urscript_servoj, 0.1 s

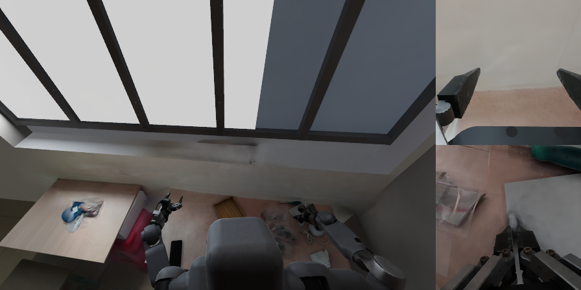R joints -56 19 -4 78 51 -25 -23, 450 -480 10, 43 21 -88, 42 -91 0, 8. L joints 69 -79 -56 -106 -3 22 41, 541 336 224, 93 -26 -27, -27 -96 0, 88. Camera -78 39 1299, 71 1 -71, -3 -100 -3
servoj([-0.9800, 0.3295, -0.0668, 1.3646, 0.8963, -0.4283, -0.4005]) # right
rq_move(231) # right
servoj([1.1991, -1.3864, -0.9732, -1.8476, -0.0506, 0.3811, 0.7221]) # left
rq_move(0) # left

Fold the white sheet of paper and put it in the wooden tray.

servoj([-0.9906, 0.2694, -0.0467, 1.4102, 0.9404, -0.4528, -0.4051]) # right
rq_move(255) # right
